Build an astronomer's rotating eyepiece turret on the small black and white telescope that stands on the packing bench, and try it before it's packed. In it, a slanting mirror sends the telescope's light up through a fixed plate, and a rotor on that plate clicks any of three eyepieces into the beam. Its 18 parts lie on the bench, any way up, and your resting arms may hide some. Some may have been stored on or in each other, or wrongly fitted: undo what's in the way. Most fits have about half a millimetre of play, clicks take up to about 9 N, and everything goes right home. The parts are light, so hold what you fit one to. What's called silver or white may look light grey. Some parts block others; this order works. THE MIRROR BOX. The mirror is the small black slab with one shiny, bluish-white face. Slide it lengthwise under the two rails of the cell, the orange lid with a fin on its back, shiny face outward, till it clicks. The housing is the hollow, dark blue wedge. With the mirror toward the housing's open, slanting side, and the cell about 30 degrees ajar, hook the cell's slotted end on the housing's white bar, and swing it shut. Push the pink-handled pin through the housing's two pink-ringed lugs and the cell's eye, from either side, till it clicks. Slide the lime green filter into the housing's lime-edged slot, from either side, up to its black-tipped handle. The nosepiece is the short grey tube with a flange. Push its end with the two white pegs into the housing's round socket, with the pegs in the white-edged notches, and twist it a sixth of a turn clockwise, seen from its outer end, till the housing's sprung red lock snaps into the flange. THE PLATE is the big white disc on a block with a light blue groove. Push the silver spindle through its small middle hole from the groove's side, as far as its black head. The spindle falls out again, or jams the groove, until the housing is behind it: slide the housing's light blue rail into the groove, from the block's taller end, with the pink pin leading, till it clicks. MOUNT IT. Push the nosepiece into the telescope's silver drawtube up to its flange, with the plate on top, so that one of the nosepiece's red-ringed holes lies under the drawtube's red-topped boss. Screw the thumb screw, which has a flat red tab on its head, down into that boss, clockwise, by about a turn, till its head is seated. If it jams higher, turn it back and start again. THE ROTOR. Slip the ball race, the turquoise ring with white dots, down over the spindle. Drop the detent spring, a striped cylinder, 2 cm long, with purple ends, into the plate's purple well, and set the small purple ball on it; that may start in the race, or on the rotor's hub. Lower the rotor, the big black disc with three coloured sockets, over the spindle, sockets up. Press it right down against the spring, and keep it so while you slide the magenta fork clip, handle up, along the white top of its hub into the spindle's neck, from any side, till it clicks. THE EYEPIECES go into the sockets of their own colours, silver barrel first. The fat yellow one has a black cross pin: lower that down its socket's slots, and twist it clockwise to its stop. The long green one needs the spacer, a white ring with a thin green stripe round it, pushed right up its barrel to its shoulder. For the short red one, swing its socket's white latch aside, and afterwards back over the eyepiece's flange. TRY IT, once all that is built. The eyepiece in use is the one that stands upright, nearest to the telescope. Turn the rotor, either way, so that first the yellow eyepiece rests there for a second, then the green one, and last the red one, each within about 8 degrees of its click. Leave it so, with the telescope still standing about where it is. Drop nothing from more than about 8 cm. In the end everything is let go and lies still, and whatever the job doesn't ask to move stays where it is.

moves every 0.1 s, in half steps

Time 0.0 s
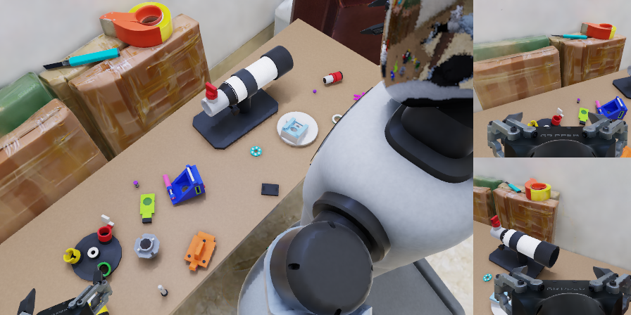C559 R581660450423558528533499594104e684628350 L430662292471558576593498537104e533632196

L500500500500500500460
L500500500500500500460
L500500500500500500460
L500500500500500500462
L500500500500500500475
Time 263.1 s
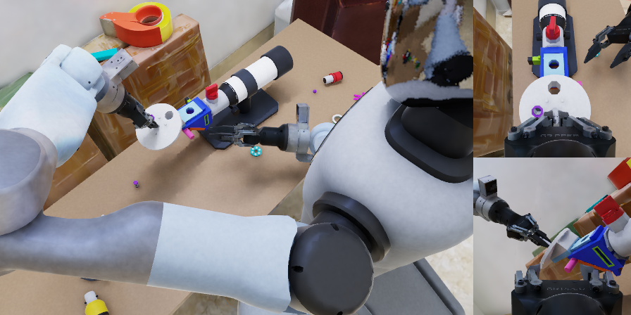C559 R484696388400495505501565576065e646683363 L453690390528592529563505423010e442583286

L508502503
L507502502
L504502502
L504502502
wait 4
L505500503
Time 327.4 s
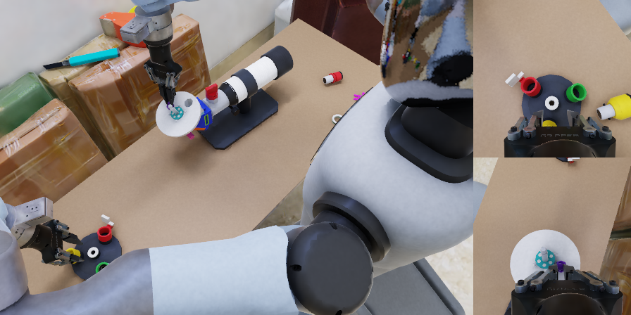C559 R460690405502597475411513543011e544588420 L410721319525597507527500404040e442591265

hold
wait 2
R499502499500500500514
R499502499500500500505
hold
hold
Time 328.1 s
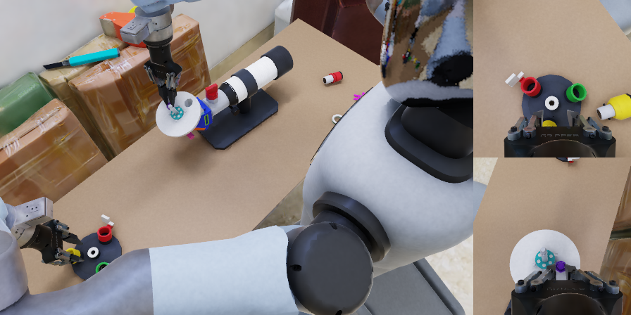C559 R460690405502597475411513543016e543588420 L410721319525597507527500404040e442591265

hold
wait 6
R500488503
R501476507
R502458514
R503448519500502503500
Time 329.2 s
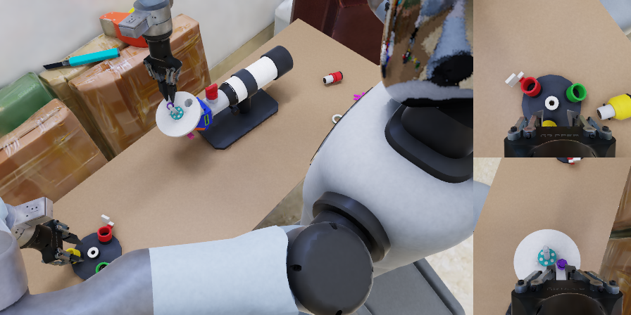C559 R460686406503597475411514543016e545586420 L410721319525597507527500404040e442591265

R516458524497506505512
R527474521496506504512
R530486516494506502509
R522488510494504502500
R519490510
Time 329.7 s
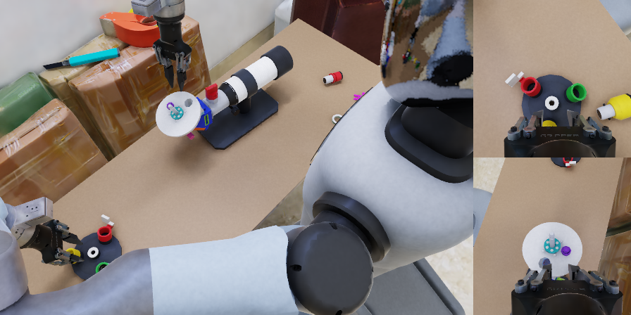C559 R465681411499596471413513547027e553583425 L410721319525597507527500404040e442591265

R515490508497502503500
R512492505
R511492506499502501500
R508492503
R508492506499502501500
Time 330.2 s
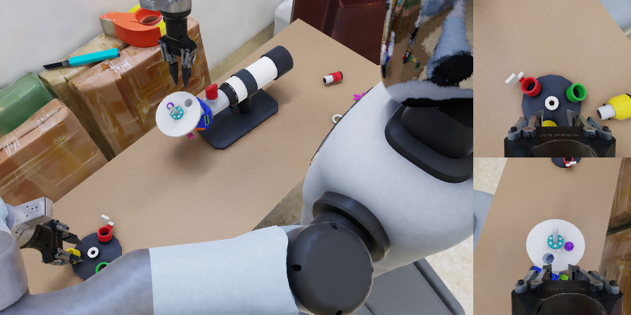C559 R468679412497595470413513548027e557582427 L410721319525597507527500404040e442591265

R508494506
R507494505499502501500
R504494502
R503496500
hold
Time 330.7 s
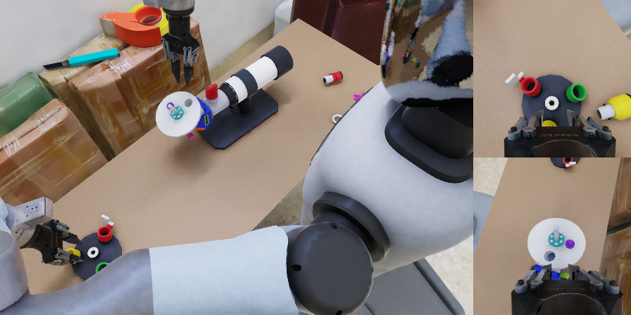C559 R469679413496595469414512549027e558582428 L410721319525597507527500404040e442591265

hold
hold
hold
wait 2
R507498507e510498505
R527492530499506501500e530494513
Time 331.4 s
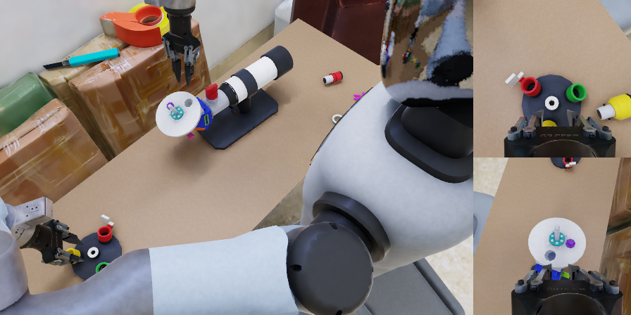C559 R470678414496595469414512550027e561582429 L410721319525597507527500404040e442591265

R555486559499512501500e562486525
R583484582497518503500e593484533
R604482584494520502500e617484533
R623482581491522502500e636488529
R633484566488524505500e650496522
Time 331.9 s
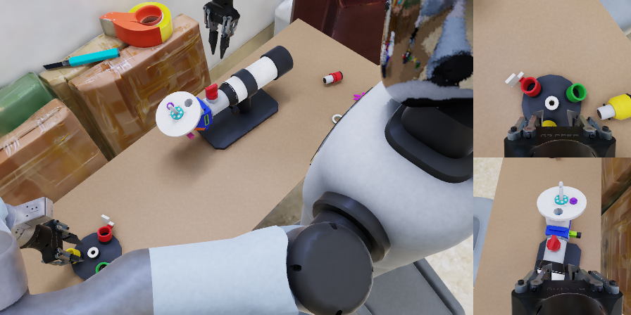C559 R494673433486593465424513563027e588579435 L410721319525597507527500404040e442591265

R637490547484526509500e662506511
R630494523482524510500e662516498
R618498500481520512500e652528488
R599500482481518514500e637536480
R580504472481516514500e619540475
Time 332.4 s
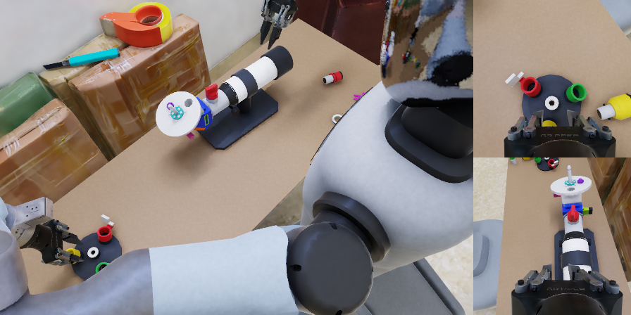C559 R523671437468584456437516576027e625584434 L410721319525597507527500404040e442591265

R562502467484512515500e595540475
R540502470488508511500e569532479
R523500477493504507500e539522487
R509500489e513508497
hold
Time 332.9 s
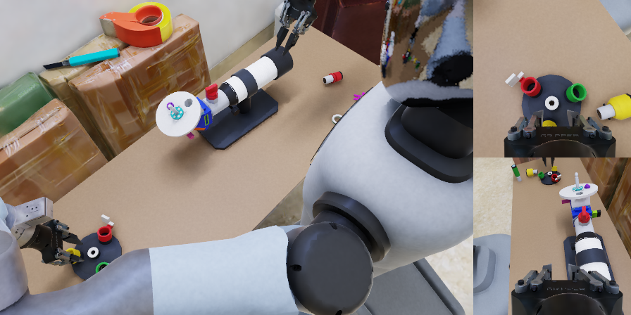C559 R530671433460578452440518578027e639591430 L410721319525597507527500404040e442591265

hold
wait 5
R503504503e500502500
R511512512500504503500e514516495
R524526524500512506500e538534485
R537542536499520508500e558554475
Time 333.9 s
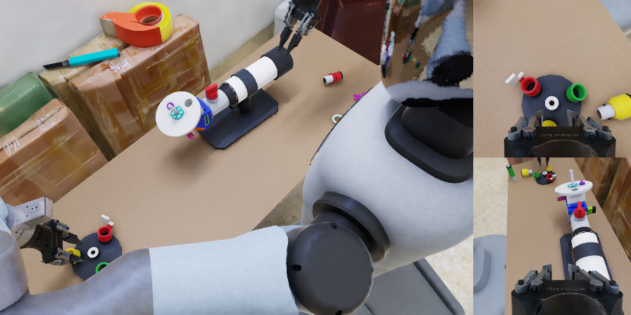C559 R533675436455577454444515581027e645595427 L410721319525597507527500404040e442591265

R551552540499524511500e572566463
R567562545501528513500e581576447
R581572546501534513500e588582430
R594580542499538511500e589582413
R611586538501540507500e586578395
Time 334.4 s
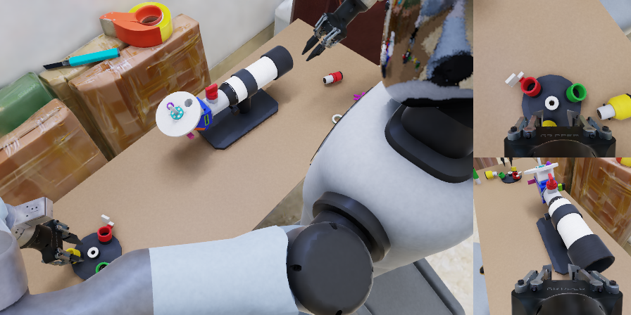C559 R553692448436572471468509594027e665614410 L410721319525597507527500404040e442591265

R617588530502542506500e579576382
R626584519504542504500e570568368
R636584508504542502500e560556359
R638578498504542499500e546544355
R637572488504540496500e533532359
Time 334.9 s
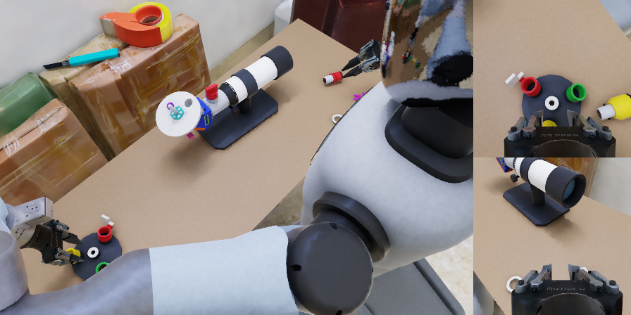C559 R583712452430571497501505600027e680629380 L410721319525597507527500404040e442591265

R629562479506536495500e522522368
R613552474505532493500e511514383
R594540473503526495500e504508405
R569528479502520496500e500504431
R545516487502512496500e500502457
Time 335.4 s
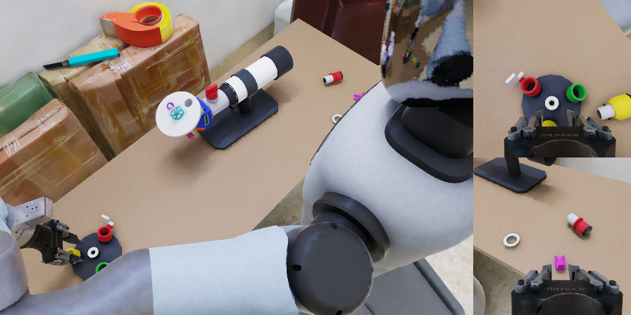C559 R610725447435574519528500596027e683633353 L410721319525597507527500404040e442591265

R519504494e500500484
R507500499
hold
R504500499
R504500499
R504500499
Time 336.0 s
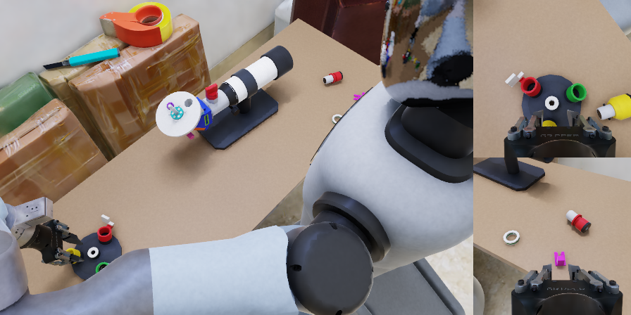C559 R611725446436574520529500596027e683633352 L410721319525597507527500404040e442591265

hold
hold
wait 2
R494508505500496500500 L504506502
R488516508499494501500 L507512505501500499500
R484518509499492501500 L510516505
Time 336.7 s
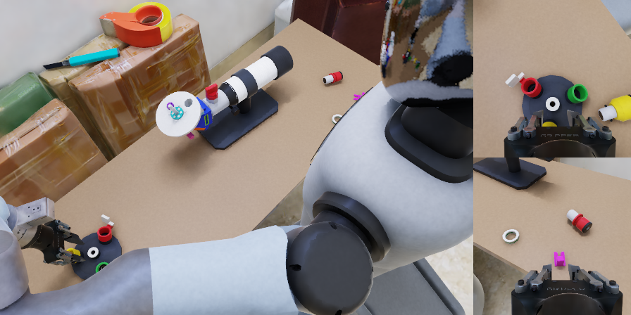C559 R610726447435574518527500596027e683634354 L411722319525597507527500404040e441592265

R485516508497494500500 L508516506501502499500
R487514506500494500500 L505512506
R488514508500494500500 L504512504e498518494
R490514506 L504510504500500497500e498520491
R491508505500496500500 L504506502
